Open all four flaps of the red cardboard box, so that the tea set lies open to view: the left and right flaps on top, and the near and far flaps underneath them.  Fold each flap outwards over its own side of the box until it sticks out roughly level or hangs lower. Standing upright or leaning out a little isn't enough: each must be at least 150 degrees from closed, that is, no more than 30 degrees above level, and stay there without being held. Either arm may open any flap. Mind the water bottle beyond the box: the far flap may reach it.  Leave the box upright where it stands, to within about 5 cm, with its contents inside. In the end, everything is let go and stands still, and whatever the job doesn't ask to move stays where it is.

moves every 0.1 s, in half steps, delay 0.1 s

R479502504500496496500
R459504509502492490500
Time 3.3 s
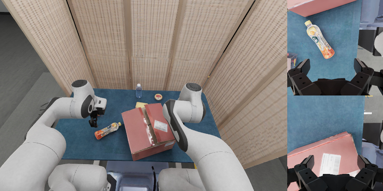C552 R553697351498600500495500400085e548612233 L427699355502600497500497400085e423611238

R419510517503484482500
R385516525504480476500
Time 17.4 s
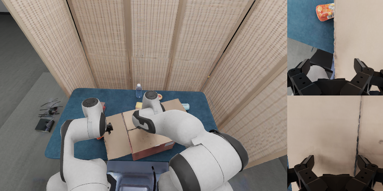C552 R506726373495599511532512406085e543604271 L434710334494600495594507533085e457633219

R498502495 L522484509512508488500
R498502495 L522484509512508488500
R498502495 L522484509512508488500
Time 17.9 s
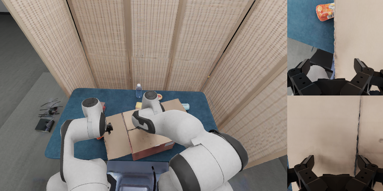C552 R505726373495599511531512406085e543604271 L434710334495600495594506533085e457634219

R505502498 L517486507511506489500
R509502499 L513488506508506491500
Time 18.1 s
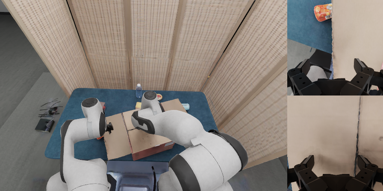C552 R504726372496599511531512406085e543604271 L435709334496600496595505532085e457634219

R509502499 L513490506508506491500
R509502499 L513490506508504491500
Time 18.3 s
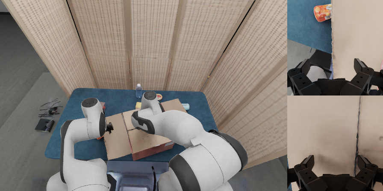C552 R504726372496599511531512406085e543604271 L435709334496600496595505532085e457634219

R509500499 L513490506508504491500
R508498501 L513490506508504491500
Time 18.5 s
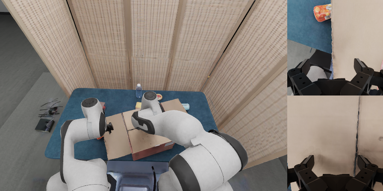C552 R505727372496599511531512406085e543604271 L435709334496600496595505532085e457634219

R506498501 L511490505508504492500
R504496502 L511490505508504492500
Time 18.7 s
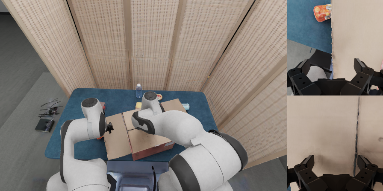C552 R505727372496599511530512405085e543604271 L435709334496600496595505532085e457634219

R504496502 L511490505508504492500
R504496502 L511490505508504492500
R504496502 L511490505508504492500
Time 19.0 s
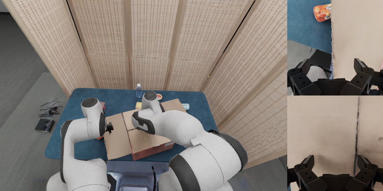C552 R505727372496599511530512405085e543604271 L435709334496600496595505532085e457634219

R504496502 L509490504508504492500
R504496502 L506492502507502494500
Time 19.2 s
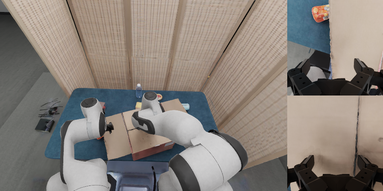C552 R505727372496599511531512406085e543604271 L436708335498600498595503531085e458635218

R502496501 L502496501
hold
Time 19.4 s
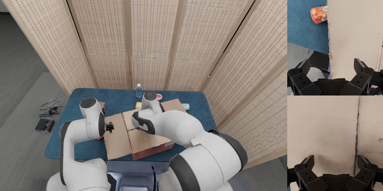C552 R505727372496599511531512406085e543604271 L436707335499600499595502530085e458636217

L501504498
L501506498
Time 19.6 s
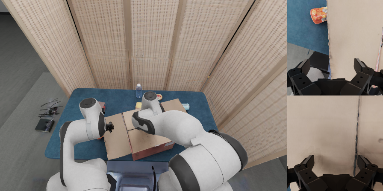C552 R505727372496599511531512406085e543604271 L436707335499600500595501530085e458637217

L499506497
L499506497
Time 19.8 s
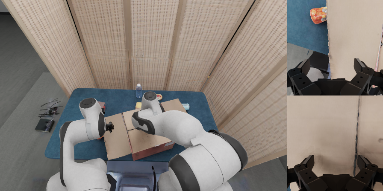C552 R505727372496599511531512406085e543604271 L436707335499600500595501530085e458637217

L499506497
L499504497
L499504497
L500504500
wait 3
